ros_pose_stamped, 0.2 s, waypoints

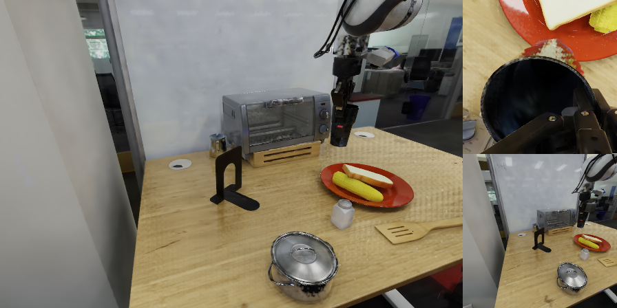R 576 -197 228, 0 -9 -100, -6 99 -9, 7. Camera 311 525 414, 66 -62 -42, -70 -72 -3
pose: {position: {x: 0.5762, y: -0.1966, z: 0.2276}, orientation: {x: 0.030, y: -0.998, z: 0.047, w: 0.003}}
gripper: {position: 0.0069}

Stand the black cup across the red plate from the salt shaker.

pose: {position: {x: 0.5337, y: -0.3173, z: 0.2245}, orientation: {x: -0.048, y: -0.998, z: 0.049, w: 0.004}}
gripper: {position: 0.0000}
